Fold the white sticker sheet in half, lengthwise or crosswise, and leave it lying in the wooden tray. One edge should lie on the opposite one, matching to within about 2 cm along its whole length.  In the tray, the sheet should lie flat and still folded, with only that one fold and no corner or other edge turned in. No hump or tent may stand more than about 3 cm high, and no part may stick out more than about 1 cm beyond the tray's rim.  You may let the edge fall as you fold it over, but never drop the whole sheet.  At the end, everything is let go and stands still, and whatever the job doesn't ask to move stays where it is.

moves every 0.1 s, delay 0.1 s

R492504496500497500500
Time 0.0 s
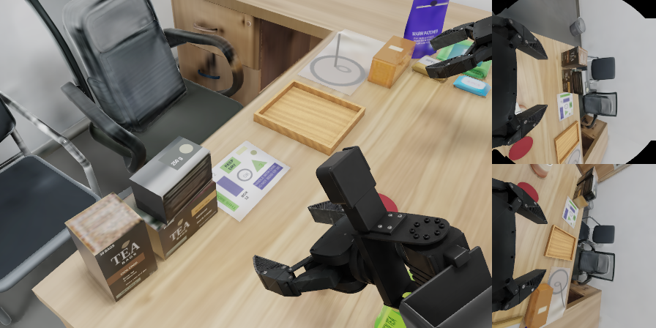C545 R594624448425558530537499593108e691610370 L512625337444559558571497570109e593613247

R485507491500494500500
R476512486500491499488
R470514483500489499488
R463517479500486499481e502496526
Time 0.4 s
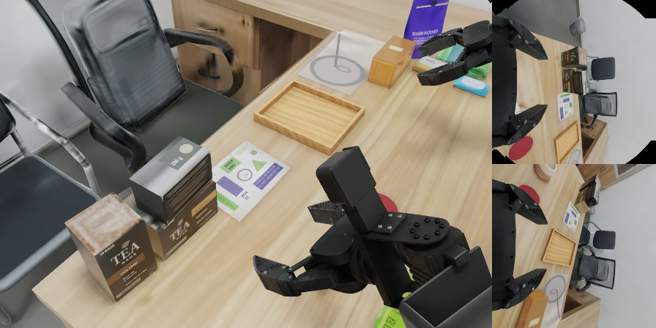C545 R587627445423559523528499596104e691610374 L512625337444559558571497570109e593613247

R460519477500485499486e499496531
R459520476500484499482
R457520474500484499487
R456520474500482499482
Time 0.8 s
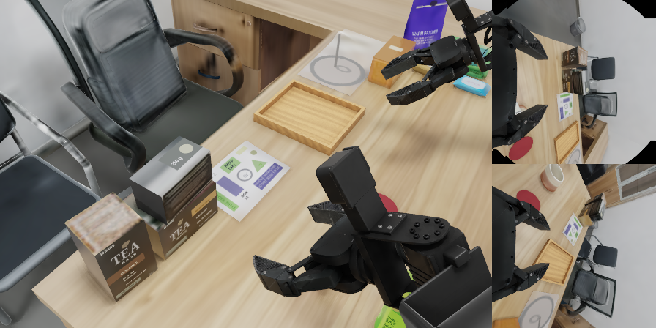C545 R572634436420560507508498600083e689609385 L512625337444559558571497570109e593613247

R456520474500481499487
R457520476501480498482
R456519476501479498487
R456519477501480499482
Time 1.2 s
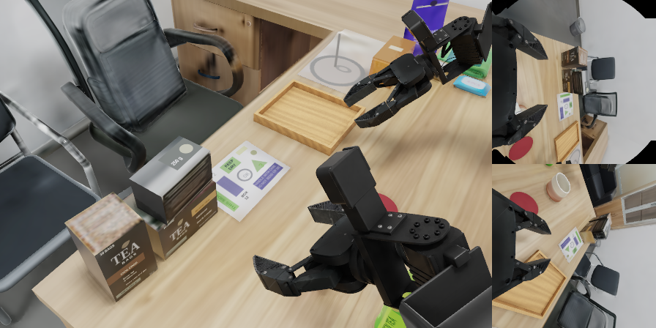C545 R554643425422561485480499598063e680608398 L512625337444559558571497570109e593613247

R456519477501480499487
R457520477501480498486
R457519478501480499492
R456519478500481499495
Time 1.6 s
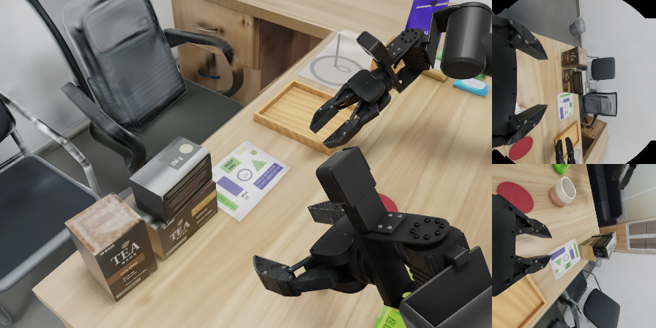C545 R538651415431562464453499588045e663607409 L512625337444559558571497570109e593613247

R456520477500481499500
R459518480501483499500
R463517482501484499500
R470513485501487499500
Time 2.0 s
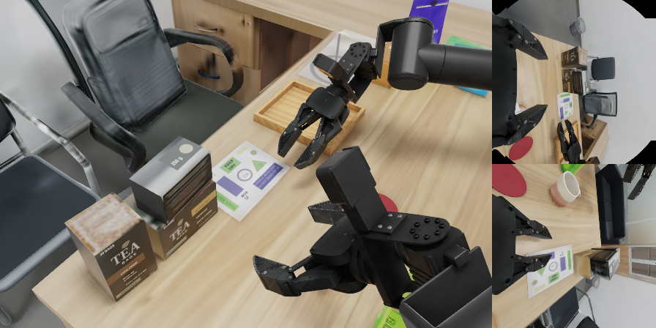C545 R522659406443563447432500573042e641604412 L512625337444559558571497570109e593613247

R475511488501490499500
R482508492500493500500
R487505494500495500500
R493503498
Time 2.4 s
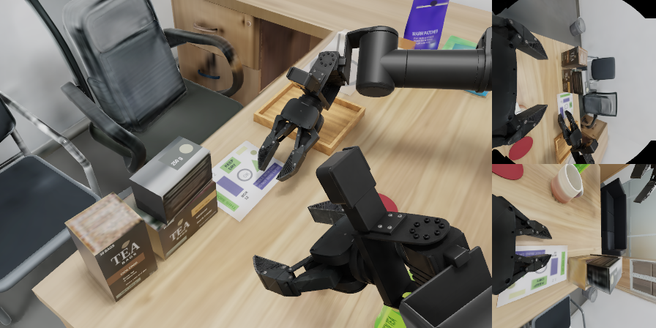C545 R513664402451564441423500563042e625600411 L512625337444559558571497570109e593613247

R496500499
R499500500
hold
hold
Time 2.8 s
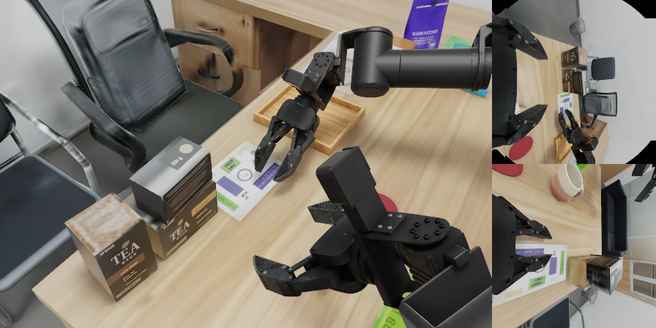C545 R512664401452564440422500562042e622598410 L512625337444559558571497570109e593613247

R500507498
R501513498
R501511499
R500509500
R499508500
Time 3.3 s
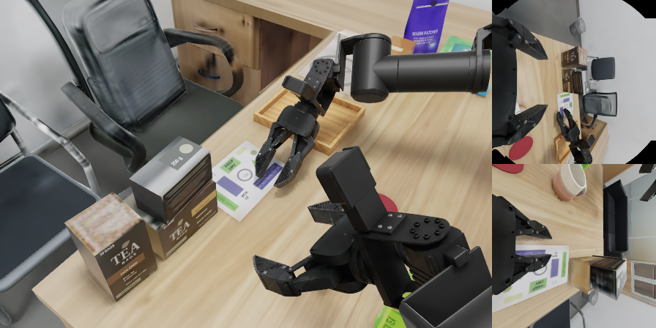C545 R512668401452564440422500562042e621598409 L512625337444559558571497570109e593613247

R501509499500501499500
R500507500e500498503
R500505500e500497504
R502506502
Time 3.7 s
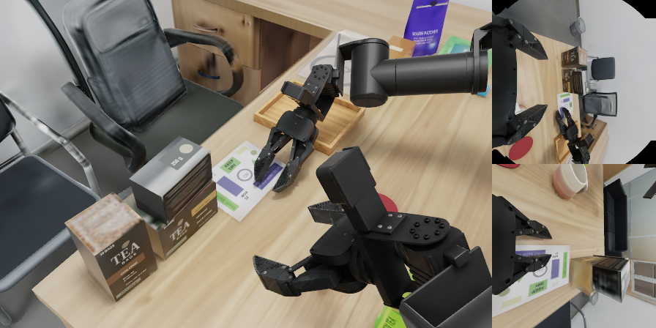C545 R512671400452564440422500563042e619598409 L512625337444559558571497570109e593613247

R501506502
R501506501
R500503500500501500460
R500501500500501500460
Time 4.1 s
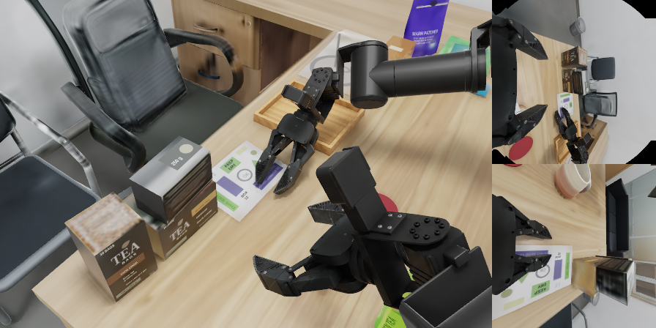C545 R512673401452564440422500563037e618597409 L512625337444559558571497570109e593613247

R501502500500501500468
R502503501500501500488
R502503502500500500492
R502502502500500500492
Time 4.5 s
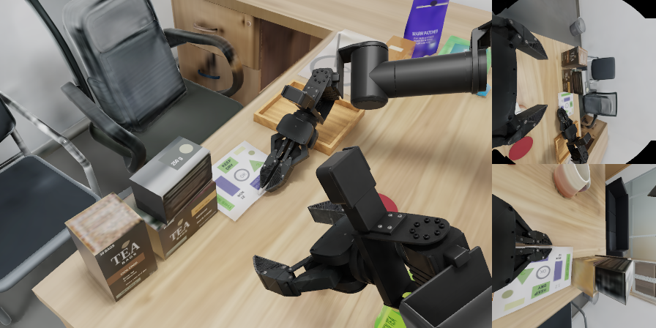C545 R512672400451564441422499563009e619597409 L512625337444559558571497570109e593613247

R501502501500501499492
hold
hold
hold
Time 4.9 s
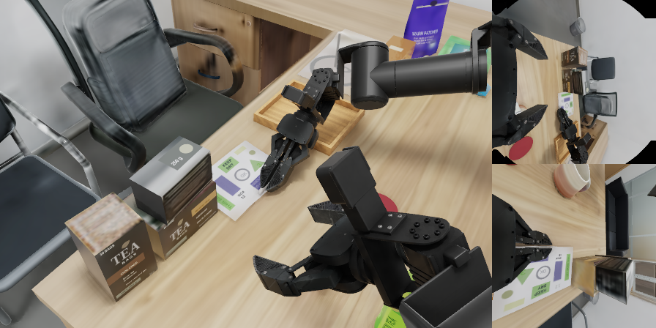C545 R512673400451564441423500563009e619597409 L512625337444559558571497570109e593613247

hold
R499492502
R497482504500501500492
R492469506500502501492
R488460505500502502492
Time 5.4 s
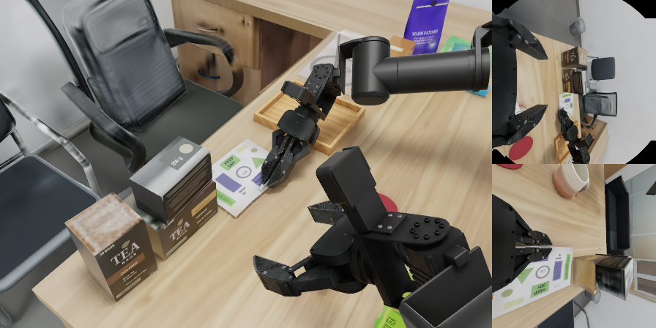C545 R512670402451565442424501565009e621598410 L512625337444559558571497570109e593613247

R487456507500505502492
R488454509499508502492
R489452513499513502492
R490450516500517502492
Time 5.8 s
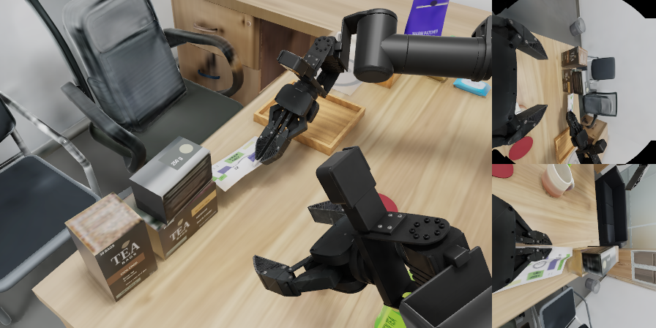C545 R509655407445565448431501573009e626598414 L512625337444559558571497570109e593613247

R492455517500519502492
R494461517499521502492
R497473514499522502492
R497480510499522503492
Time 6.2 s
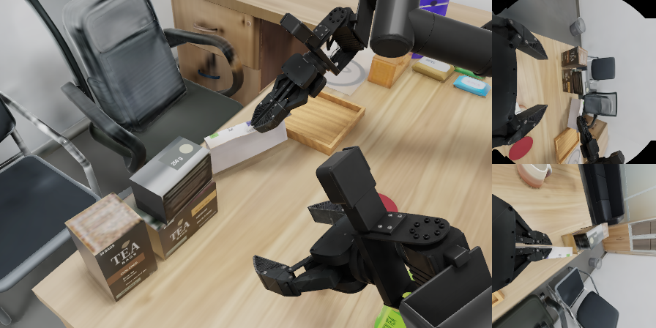C545 R507641416432566468457500590009e631600414 L512625337444559558571497570109e593613247

R498486507499521502492e501514481
R498487508499521502492e497512479
R499487508499522502492
R500489506498522502492
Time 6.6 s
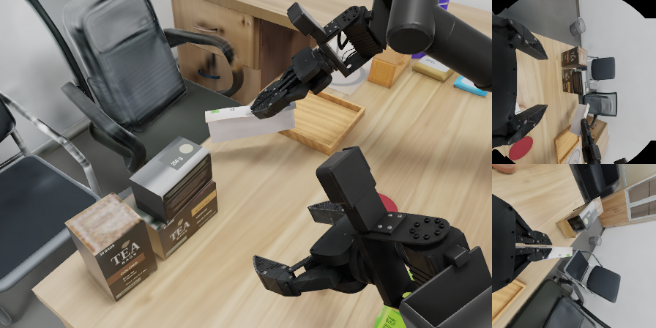C545 R507637423425565493489498599009e632606405 L512625337444559558571497570109e593613247

R502491506498522502492
R504493508498522502492
R508495507498522502492e493508468
R512496508499522502492e502505485
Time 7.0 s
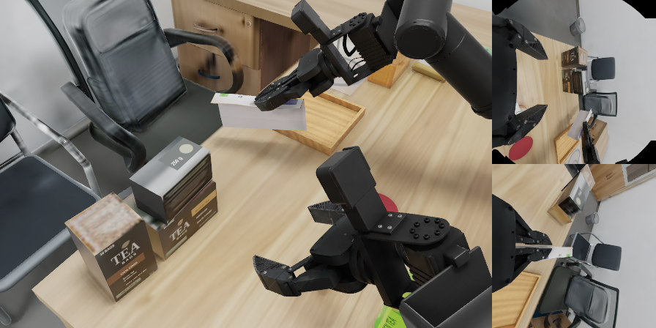C545 R510636428426565518523499597009e628611391 L512625337444559558571497570109e593613247

R516497509499521502492
R518498510499519502492
R516499506499516501492
R515500505499513501492
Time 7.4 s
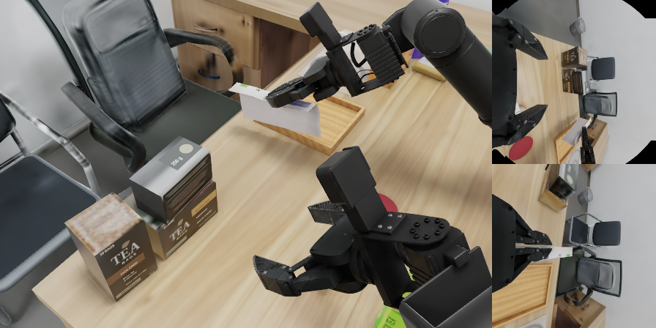C545 R517636433435565539550499586009e630613386 L512625337444559558571497570109e593613247

R509499503499509502492
R506499501499506502492
R501496499500503501492
R498495498
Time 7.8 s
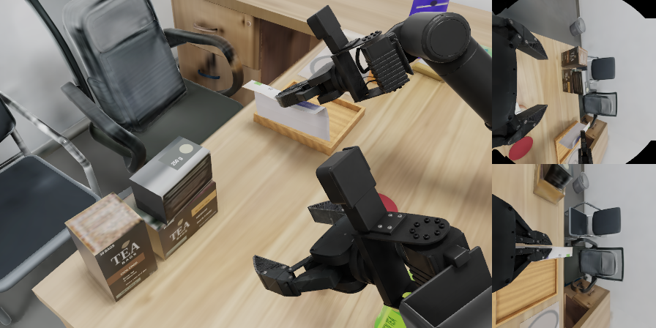C545 R522638435440565547561499579009e633614385 L512625337444559558571497570109e593613247

R496495497
R496495497
R496495497
R496495498
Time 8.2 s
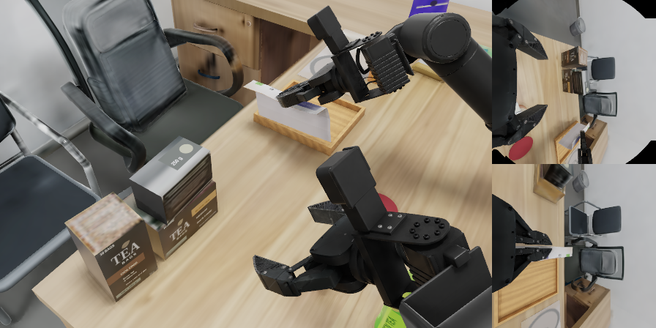C545 R522638434440565547561499579009e633614385 L512625337444559558571497570109e593613247

R498496499
R499498499
hold
hold
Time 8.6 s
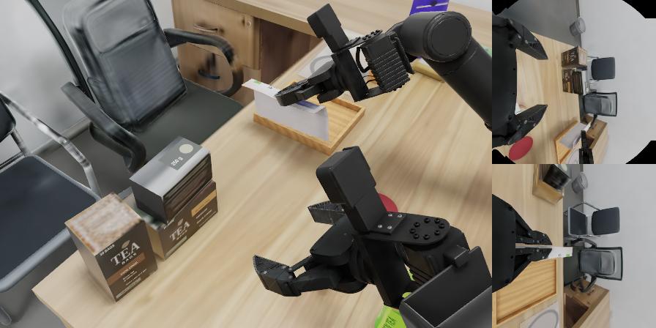C545 R521637434440564547561499579009e633614385 L512625337444559558571497570109e593613247

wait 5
R505507505
R510513510
R518519518
R522520523e530500526
R525517529e532497531
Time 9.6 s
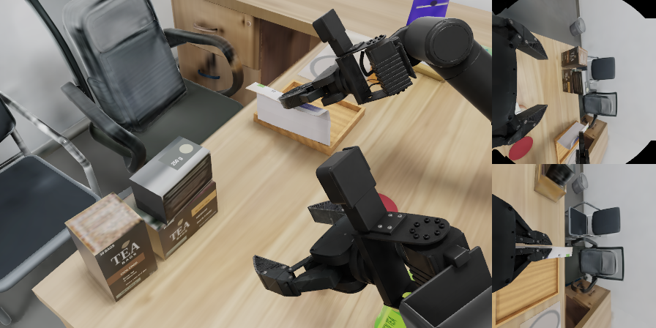C545 R525641437438564546560501580009e638615388 L512625337444559558571497570109e593613247

R526514532
R523510530
R524508531
R523509529
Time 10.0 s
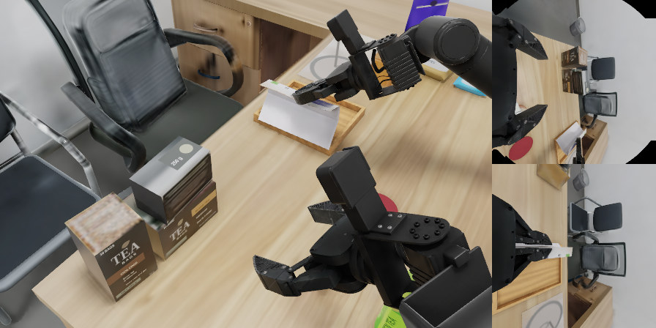C545 R533646448439564546560500580009e648614397 L512625337444559558571497570109e593613247

R522511527
R520514525e521494514
R519515524e519494513
R516518520
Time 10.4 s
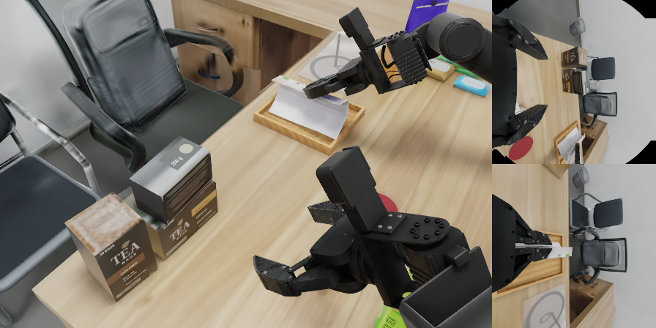C545 R541649458439564547561500579009e656612401 L512625337444559558571497570109e593613247

R514519516
R511517512
R509515508
R505510504
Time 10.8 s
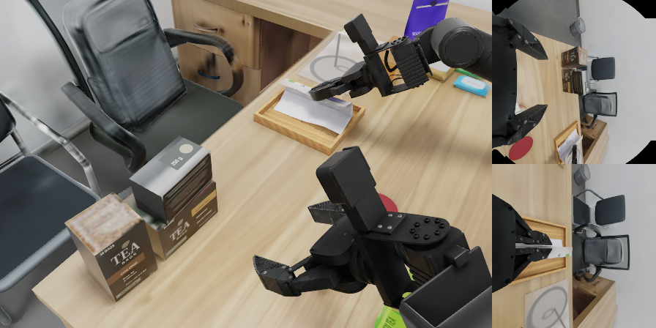C545 R545655463439564547561500579009e660611404 L512625337444559558571497570109e593613247

R504505503
R501501502
R501501502
R501501501
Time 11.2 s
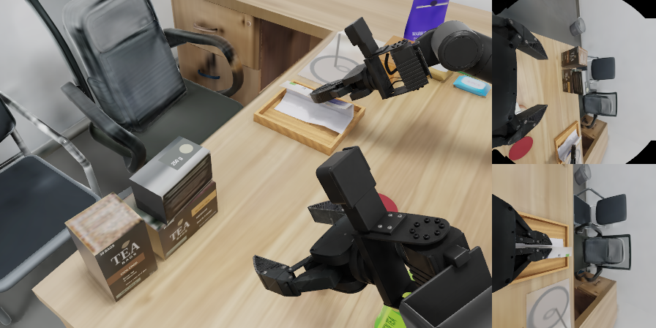C545 R545657464439564547561500579009e660611403 L512625337444559558571497570109e593613247

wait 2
R497503496
R493507491
R490511487
R490512486
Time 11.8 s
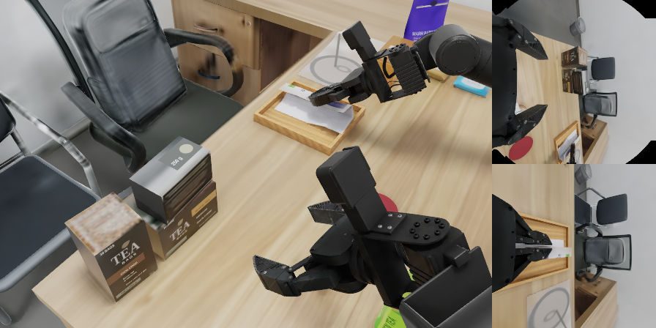C545 R544659462440564547561499579009e659611402 L512625337444559558571497570109e593613247

R491514487
R491514488
R493512491
R494510493
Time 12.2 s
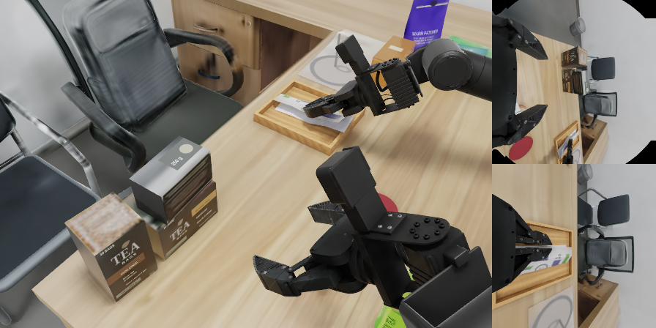C545 R541664458440564547561499579009e657613400 L512625337444559558571497570109e593613247

R497505496
R498502498
hold
hold
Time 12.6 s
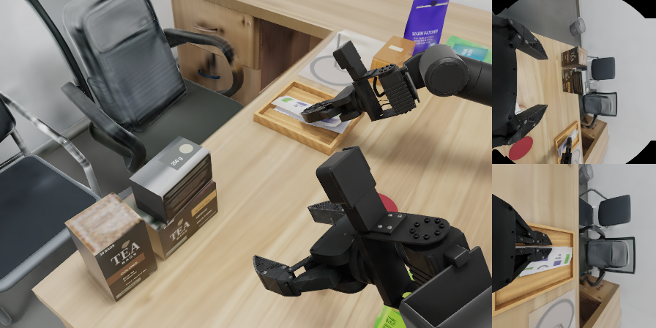C545 R540666457440564547561499579009e656613399 L512625337444559558571497570109e593613247

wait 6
R497500501
R493500503
R494499503
R498499502
hold
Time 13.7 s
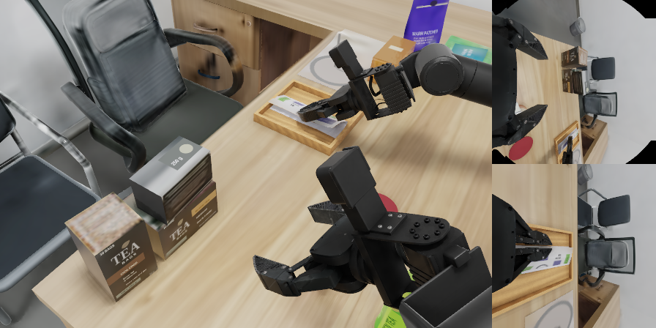C545 R538666457439564547561499579009e654613400 L512625337444559558571497570109e593613247

hold
hold
R500500500500500500514
R500500499500500500512
R499499498500500500524
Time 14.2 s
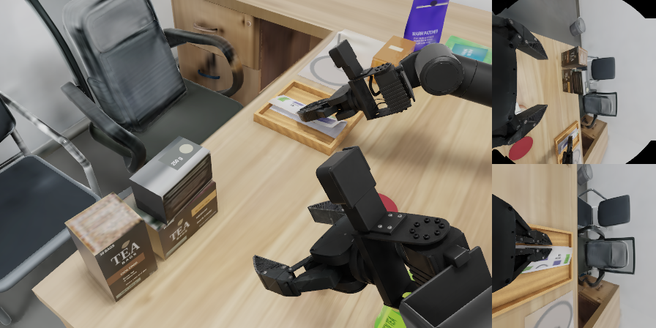C545 R538666457439564547561500579014e654613400 L512625337444559558571497570109e593613247

R498498497500500500517
R500490494499500500521
R503482493499500500514
R508473493500500501526
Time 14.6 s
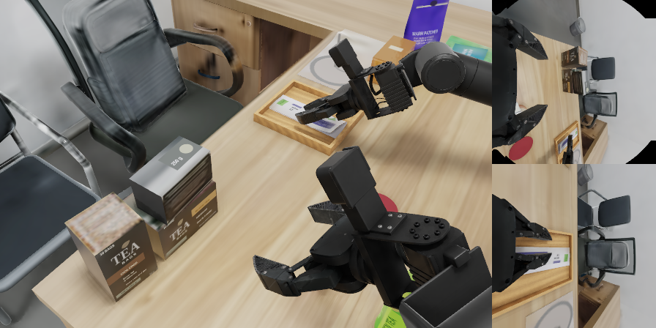C545 R538664456440565547561500579038e655613399 L512625337444559558571497570109e593613247

R514470491500500501520
R520469492501500500530
R524470493501500500521
R526474494500500500526
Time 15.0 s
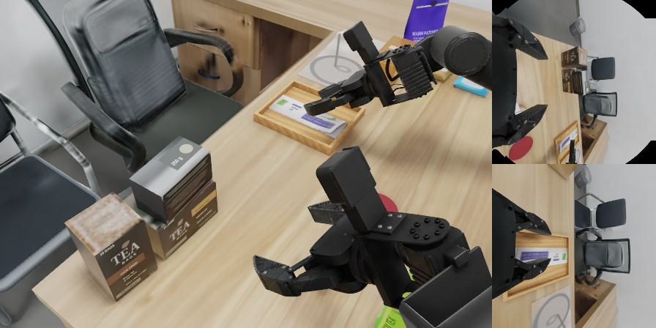C545 R544652452439564546561500580068e660613398 L512625337444559558571497570109e593613247

R527479496500500500517
R523485498500501500516
R519490499501501500509
R510495500500500500505e510498501
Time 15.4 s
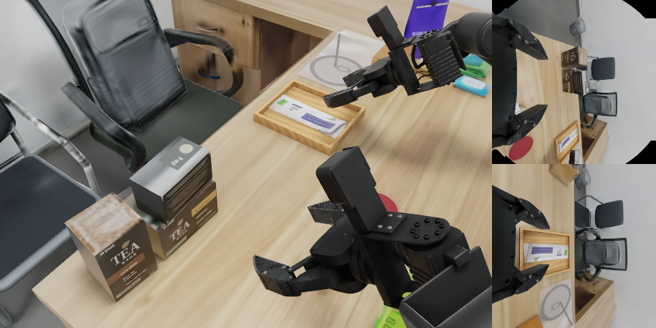C545 R552644450439564547561500579091e666613397 L512625337444559558571497570109e593613247

R505499500
R502500502
hold
hold
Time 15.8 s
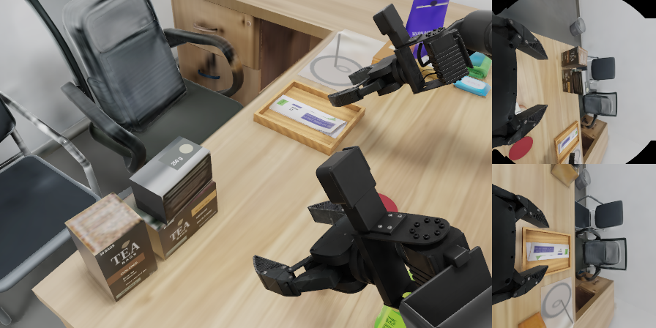C545 R554644450439564546561500580095e668613397 L512625337444559558571497570109e593613247

hold
hold
hold
hold
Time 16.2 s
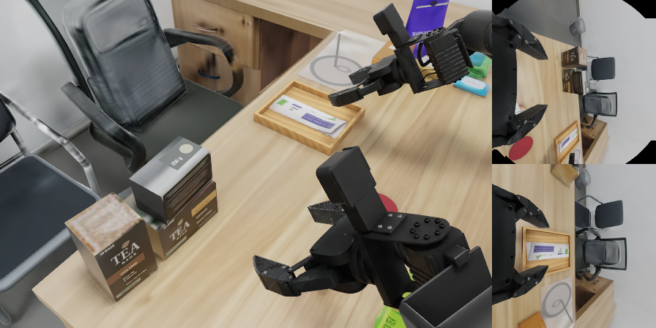C545 R554644450439564546561500580095e668612397 L512625337444559558571497570109e593613247

hold
hold
hold
hold
